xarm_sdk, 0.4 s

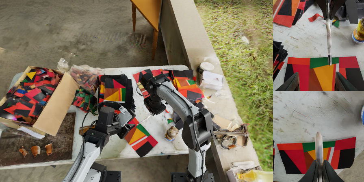R 302 -32 143, -7 2 -100, -79 -61 5, 8. L 233 85 168, 50 -61 -61, -76 -65 3, 43. Camera -122 45 970, 56 1 -83, 2 -100 0
right.set_servo_cartesian([301.9, -32.4, 143.0, 177.2, 3.4, -52.8])
right.set_gripper_position(73)
left.set_servo_cartesian([232.8, 84.6, 167.7, 177.6, -52.1, -47.3])
left.set_gripper_position(370)

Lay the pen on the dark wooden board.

right.set_servo_cartesian([304.2, -12.8, 155.0, 179.2, 4.4, -51.9])
right.set_gripper_position(17)
left.set_servo_cartesian([236.7, 74.0, 172.6, 179.7, -53.0, -51.1])
left.set_gripper_position(362)
